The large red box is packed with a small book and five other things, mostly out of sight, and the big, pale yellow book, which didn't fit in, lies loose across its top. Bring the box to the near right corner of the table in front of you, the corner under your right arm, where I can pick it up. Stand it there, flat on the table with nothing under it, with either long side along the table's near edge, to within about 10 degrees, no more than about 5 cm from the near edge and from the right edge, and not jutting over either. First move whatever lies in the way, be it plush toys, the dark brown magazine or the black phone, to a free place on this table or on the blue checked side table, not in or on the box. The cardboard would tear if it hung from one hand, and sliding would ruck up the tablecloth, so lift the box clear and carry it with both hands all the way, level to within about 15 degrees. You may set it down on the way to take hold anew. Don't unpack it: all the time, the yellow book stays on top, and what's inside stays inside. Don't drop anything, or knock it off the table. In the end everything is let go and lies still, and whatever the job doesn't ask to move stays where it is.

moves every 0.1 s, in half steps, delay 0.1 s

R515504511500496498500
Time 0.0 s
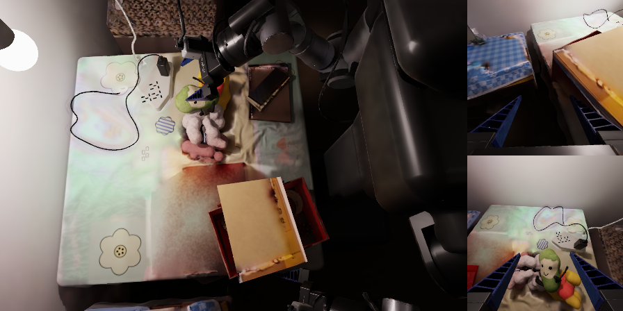C574 R467687355422561486482500598104e571678368 L524716221421559516521500598104e631632202

R533506522502492496500
R550510539504488494500e544486578
R558512541504486494500e555478593
R554512545506488494500
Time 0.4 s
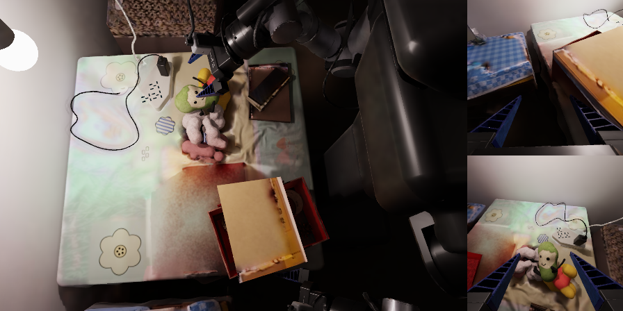C574 R474688359425564481475499597104e577677376 L524716221421559516521500598104e631632202

R554512539504486494500
R558512543504486494500
R560514547504488494500
R560516543504486494494e564466540
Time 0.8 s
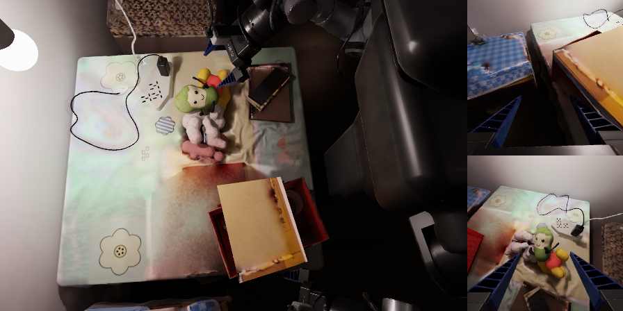C574 R484690366430567475465498594104e587673386 L524716221421559516521500598104e631632202

R562520541504486494494e564464534
R562524543504486492500
R562530539504486492500
R560534535504486492500
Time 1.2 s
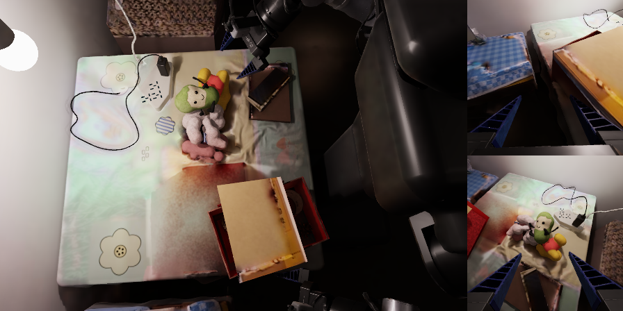C574 R498694374437571468452497588099e601666393 L524716221421559516521500598104e631632202

R562536531504486492500
R559540527504486492500
R559544523502486492500
R559546521502486492500
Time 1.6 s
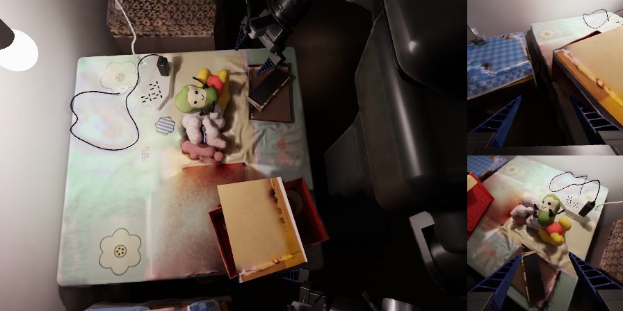C574 R510702379444574463442497581099e610660393 L524716221421559516521500598104e631632202

R557548521504488492495
R555548515502488492495
R555550511502486492500
R536532508500492494500
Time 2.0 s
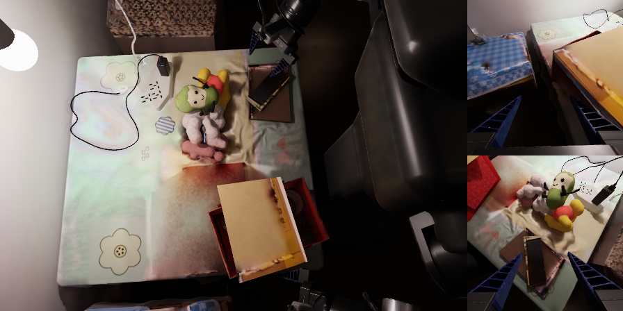C574 R521711383452578460433497574094e616656392 L524716221421559516521500598104e631632202

R530526506500494494500e515474515
R534530506502490496500e517468519
R538534508502492494500
R530526506500494496500
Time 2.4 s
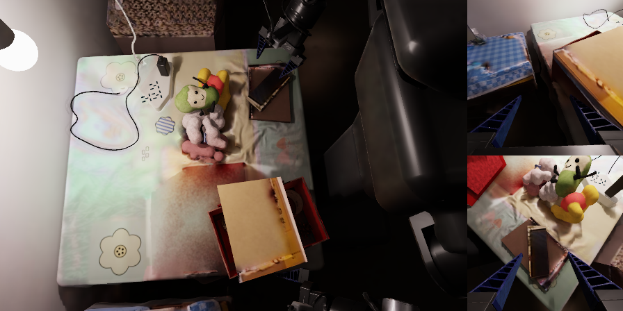C574 R528717384457580458429498570094e620652394 L524716221421559516521500598104e631632202

R522520505500494498500
R516514503e507472522
R512510501500498498500e504468528
R518512501500496496500
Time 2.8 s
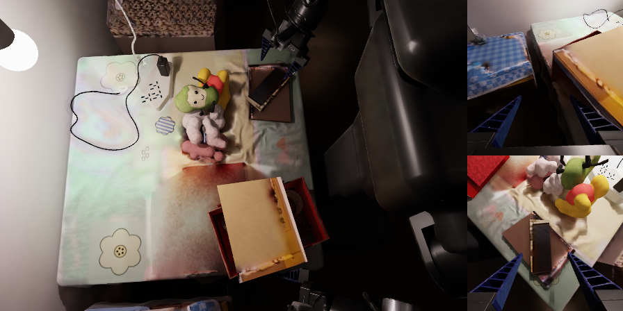C574 R531720385459580457426499568094e621648396 L524716221421559516521500598104e631632202

R514512501
R514512503500498498500
R514512503500496496500
R516512503e494464530
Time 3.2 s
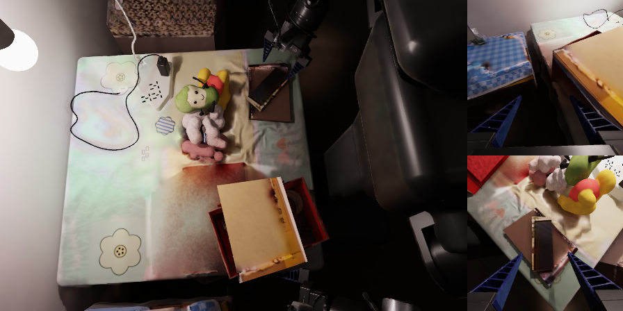C574 R533722385461581456425499566094e621641402 L524716221421559516521500598104e631632202

R512508501
R510506501
R506504500
hold
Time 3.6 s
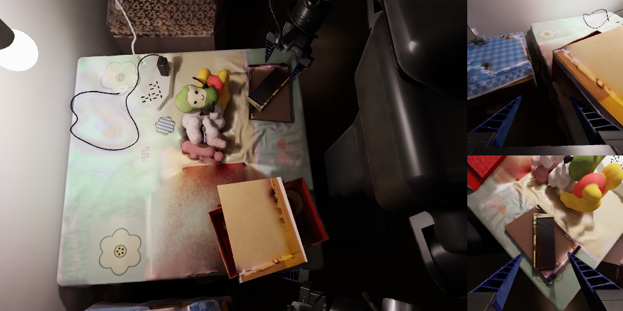C574 R535723386462581456424500565094e620636407 L524716221421559516521500598104e631632202

R504502500
Re502508494
Re502508494
R495518490
R487532481
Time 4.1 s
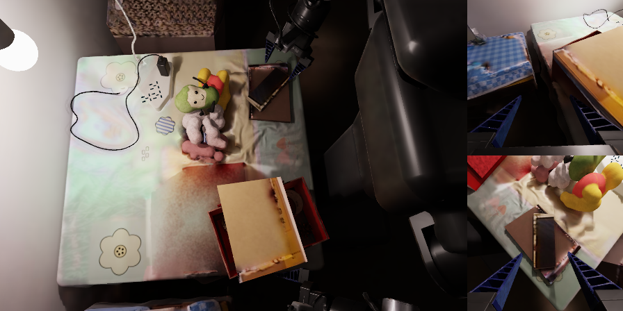C574 R535723386462581456424500565094e620635407 L524716221421559516521500598104e631632202

R480544471
R476550467e467526510
R480544469e467516514
R485538475
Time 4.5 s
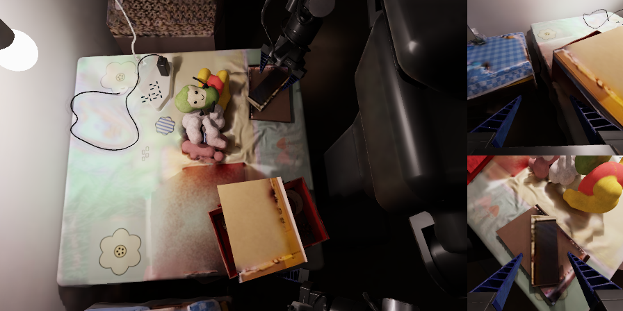C574 R531732381462581456425500566094e616641407 L524716221421559516521500598104e631632202

R491526483
R493516490
R496508496500502500460e487490515
R498502498500502500460e489486517
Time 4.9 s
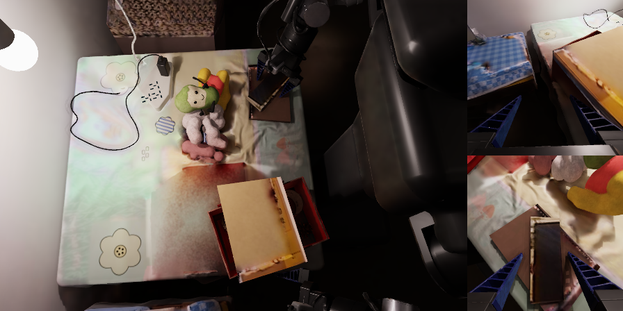C574 R529737378462582456424500565094e612644408 L524716221421559516521500598104e631632202

R502502498500498500466
R502502498500500500485
R502500500500500498485
R502500500500500498485
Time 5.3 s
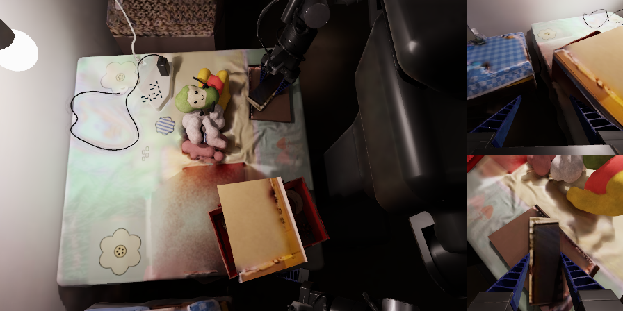C574 R529737377462581456425500566062e611642410 L524716221421559516521500598104e631632202

R502486498
R500470498
R493454488
R489448477e495468520
